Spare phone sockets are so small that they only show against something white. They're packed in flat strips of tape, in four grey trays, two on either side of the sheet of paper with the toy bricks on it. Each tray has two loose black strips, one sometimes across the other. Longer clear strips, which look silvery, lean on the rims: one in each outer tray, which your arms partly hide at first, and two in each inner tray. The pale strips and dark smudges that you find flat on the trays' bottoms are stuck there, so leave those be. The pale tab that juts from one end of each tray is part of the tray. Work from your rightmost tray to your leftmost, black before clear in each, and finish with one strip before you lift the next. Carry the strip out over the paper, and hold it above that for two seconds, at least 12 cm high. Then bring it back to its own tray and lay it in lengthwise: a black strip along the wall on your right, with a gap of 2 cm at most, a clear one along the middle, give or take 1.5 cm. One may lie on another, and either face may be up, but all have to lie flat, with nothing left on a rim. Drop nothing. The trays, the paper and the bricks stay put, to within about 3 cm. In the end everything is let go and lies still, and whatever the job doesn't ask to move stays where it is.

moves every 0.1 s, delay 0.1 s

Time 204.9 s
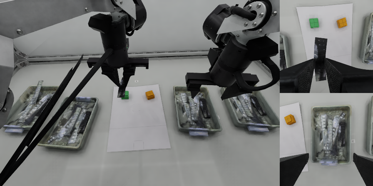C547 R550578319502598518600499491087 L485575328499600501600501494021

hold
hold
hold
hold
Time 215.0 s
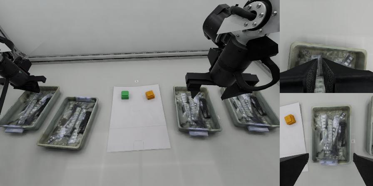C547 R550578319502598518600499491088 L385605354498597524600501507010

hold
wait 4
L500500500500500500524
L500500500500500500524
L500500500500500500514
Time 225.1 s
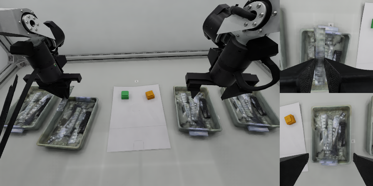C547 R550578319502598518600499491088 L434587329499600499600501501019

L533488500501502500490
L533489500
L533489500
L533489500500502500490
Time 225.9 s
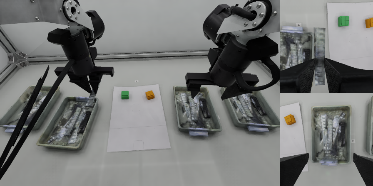C547 R550578319502598518600499491088 L461581328499600499600501497019

L534488501501502499490
L531489501
L526489501
L521490501
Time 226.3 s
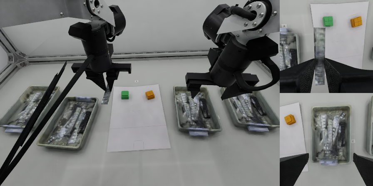C547 R550578319502598518600499491088 L474578328499600500600501496019

L512493501
L509494501
L509494500500501500490
L510494500
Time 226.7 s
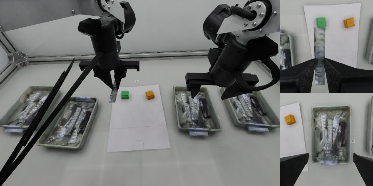C547 R550578319502598518600499491088 L479577328499600500600501495019

L509494500
L507494500
L507495500
L507496500
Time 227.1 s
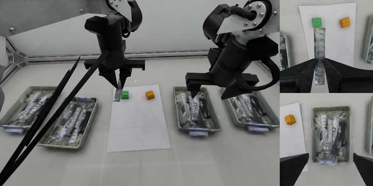C547 R550578319502598518600499491088 L483576328499600500600501494019

L506496500
L503496500
L501496500
L499496500
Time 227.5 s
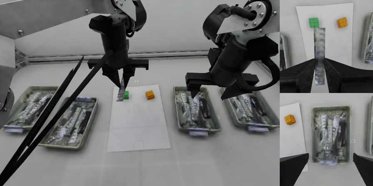C547 R550578319502598518600499491088 L485576328500600500600500494019

L499497500
L499497500
L499498500
hold
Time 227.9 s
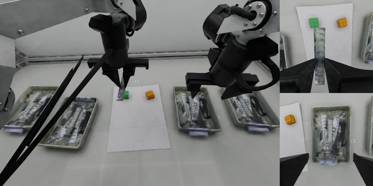C547 R550578319502598518600499491088 L485575328500600500600500494019

hold
hold
hold
hold
hold
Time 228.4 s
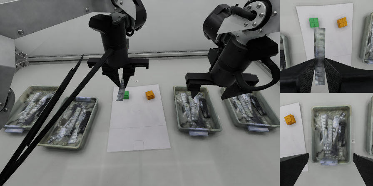C547 R550578319502598518600499491088 L485575328499600500600501494019

hold
hold
hold
hold
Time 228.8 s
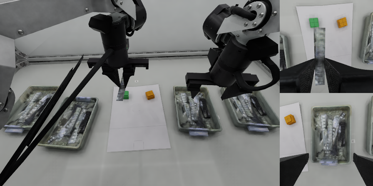C547 R550578319502598518600499491088 L485575328499600500600501494019

hold
hold
hold
hold
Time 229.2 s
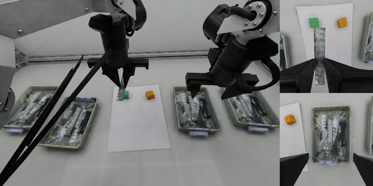C547 R550578319502598518600499491088 L485575328499600500600501494019

hold
hold
hold
hold
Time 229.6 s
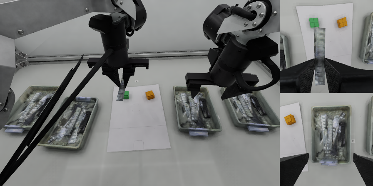C547 R550578319502598518600499491088 L485575328499600500600501494019

hold
hold
hold
hold
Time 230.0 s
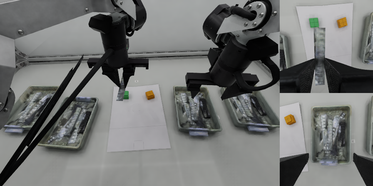C547 R550578319502598518600499491088 L485575328499600500600501494019

L487502501
L473505502
L464507503
L464508502
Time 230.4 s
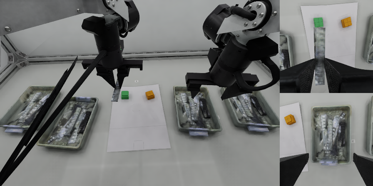C547 R550578319502598518600499491088 L479576328499600500600501494019

L466510501
L466510501
L465509502
L465508502
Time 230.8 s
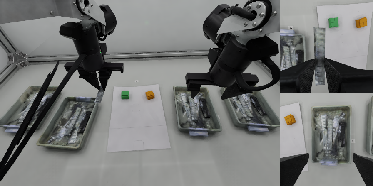C547 R550578319502598518600499491088 L465579329499600500600501494019

L465508502
L465508502
L466508502
L466508502
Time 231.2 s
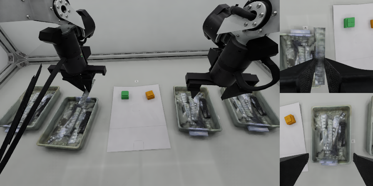C547 R550578319502598518600499491088 L452582330499600499600501494019

L466507502
L466507502
L466507503
L466508503
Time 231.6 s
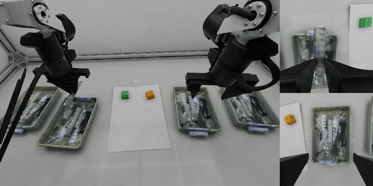C547 R550578319502598518600499491088 L438584331499600499600501494019

L466507503
L467507503
L467507503
L467507503
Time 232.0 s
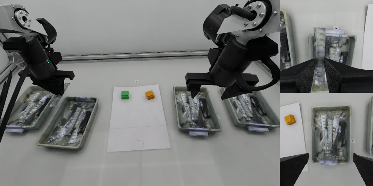C547 R550578319502598518600499491088 L425587332499600499600501494019

L466508503
L466508503
L466509503
L467508504
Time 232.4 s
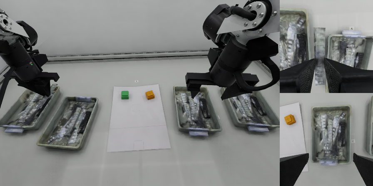C547 R550578319502598518600499491088 L411589333499600500600501494019

L467508504
L466507505
L466508505
L466509506
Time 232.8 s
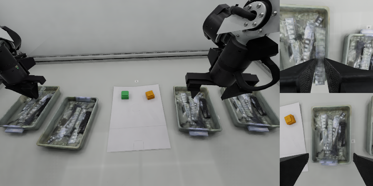C547 R550578319502598518600499491088 L398592333499600499600501494019

L475515505
L483519504
L490519502
L495518500
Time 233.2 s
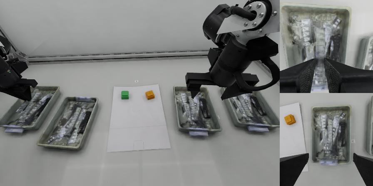C547 R550578319502598518600499491088 L389597335499600500600501495019

L497516500
L499514500
L500512500
L500510499
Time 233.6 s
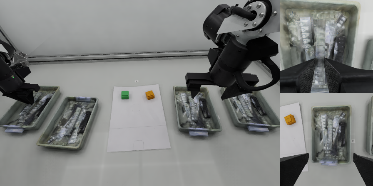C547 R550578319502598518600499491088 L388603335499600500600501495019

L500509499
L500509500
L500508500
L500506500
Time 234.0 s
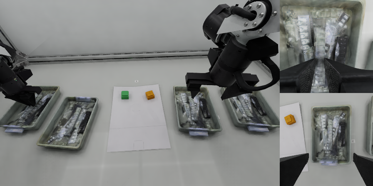C547 R550578319502598518600499491088 L388606335499600500600501495019

L500505500
L500504500500500500514
L500503500500500500511
L500502500500500500507
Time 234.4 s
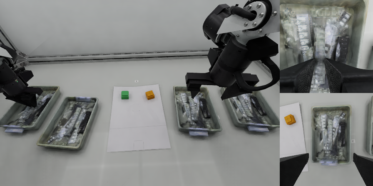C547 R550578319502598518600499491088 L388607335499600500600501495025

hold
hold
hold
hold
hold
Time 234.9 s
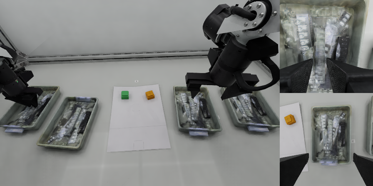C547 R550578319502598518600499491088 L388607335499600500600501495029

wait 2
L500490500
L500479500
L499461498505501500536
L499446497510501500536
L498442487512500500540
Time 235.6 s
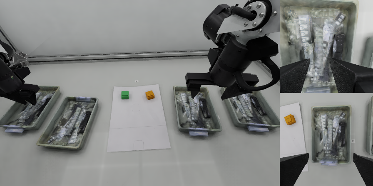C547 R550578319502598518600499491088 L389599334499600502600501494050

L499449478511500499528
L500465477507500499516
L501476483504500499505
L502489491
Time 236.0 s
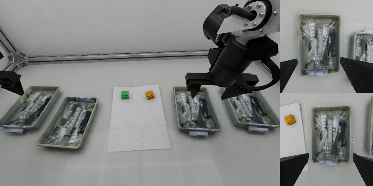C547 R550578319502598518600499491088 L388580328499599517600502495087

L501496495
L500499498
L500499498
hold
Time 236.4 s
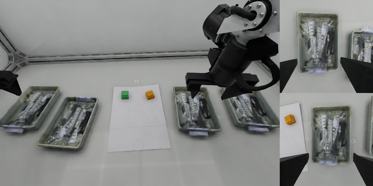C547 R550578319502598518600499491088 L388579327500599517600501494087

hold
hold
hold
hold
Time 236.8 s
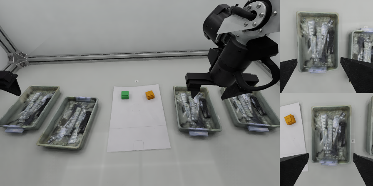C547 R550578319502598518600499491088 L388579326500599517600501494087

hold
hold
hold
hold
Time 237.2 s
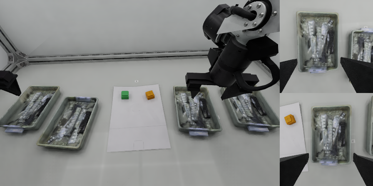C547 R550578319502598518600499491088 L388579326500599517600501494087

hold
hold
hold
hold
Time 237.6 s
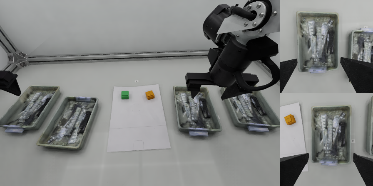C547 R550578319502598518600499491088 L388579326500599517600501494087

done
